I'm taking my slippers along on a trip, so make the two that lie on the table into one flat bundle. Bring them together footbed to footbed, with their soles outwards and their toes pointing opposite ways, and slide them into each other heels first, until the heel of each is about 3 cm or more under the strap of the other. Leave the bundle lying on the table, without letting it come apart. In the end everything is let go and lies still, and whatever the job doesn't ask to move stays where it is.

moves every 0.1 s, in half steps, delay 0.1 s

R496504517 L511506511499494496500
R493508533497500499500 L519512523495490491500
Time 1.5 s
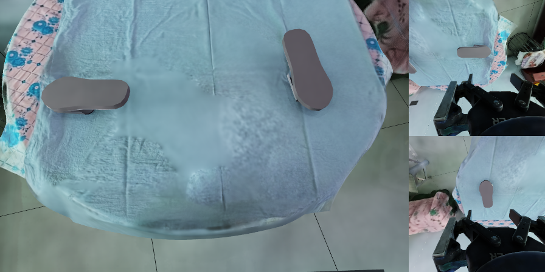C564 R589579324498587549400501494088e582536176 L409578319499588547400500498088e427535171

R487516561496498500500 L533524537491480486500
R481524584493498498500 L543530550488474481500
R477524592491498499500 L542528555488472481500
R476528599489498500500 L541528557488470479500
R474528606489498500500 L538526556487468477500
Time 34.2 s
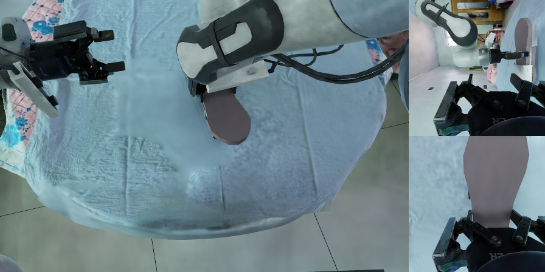C564 R511664361501600493405498468088e557528283 L461613356598501520499600500088e404520265

R497460503
R496434506
R497408508
R495382510
R494364511
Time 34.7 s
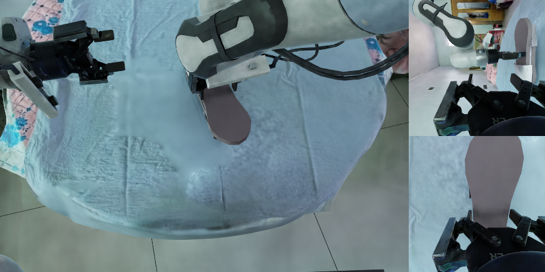C564 R512659361501600492405499468088e558527281 L461613356598501520499600500088e404520265

R495368508
R494378507
R493416503
R492450501
R489476500
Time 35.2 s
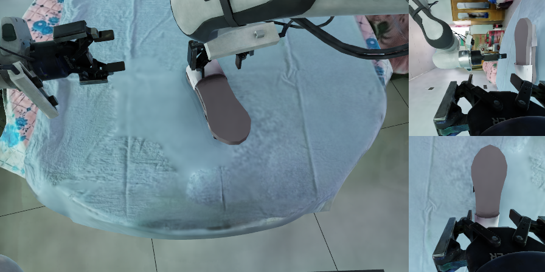C564 R512640363502600494405500469088e561521273 L461613356598501520499600500088e404520265

R489488500
R489490500
R489490500
R491490499
R492494497
R495496498
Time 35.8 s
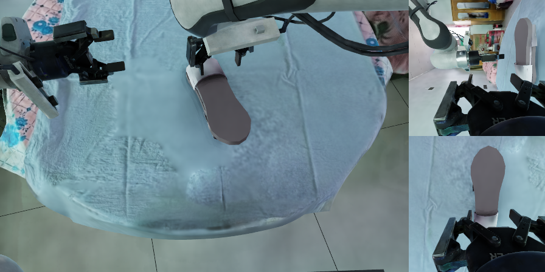C564 R511638363501600494405499469088e561521273 L461613356598501520499600500088e404520265

hold
hold
hold
hold
hold
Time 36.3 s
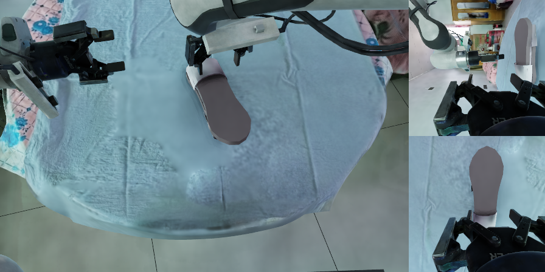C564 R511638363500600493405498469088e561521273 L461613356598501520499600500088e404520265

hold
hold
hold
hold
hold
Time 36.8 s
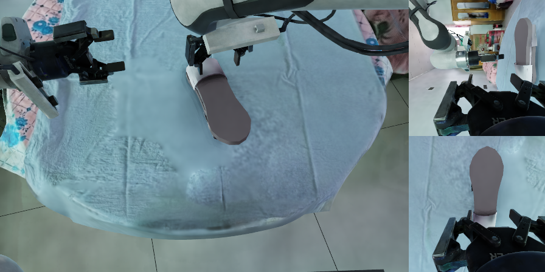C564 R511637363500600493405498468088e561521273 L461613356598501520499600500088e404520265

hold
hold
hold
hold
hold
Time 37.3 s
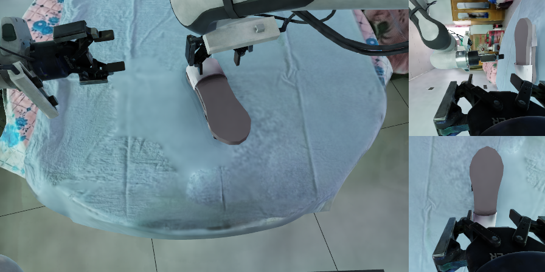C564 R511637363500600493405498468088e561521273 L461613356598501520499600500088e404520265

hold
hold
hold
hold
hold
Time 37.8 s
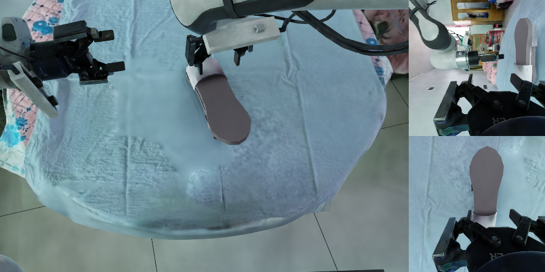C564 R511637363500600493405498468088e561521273 L461613356598501520499600500088e404520265

done
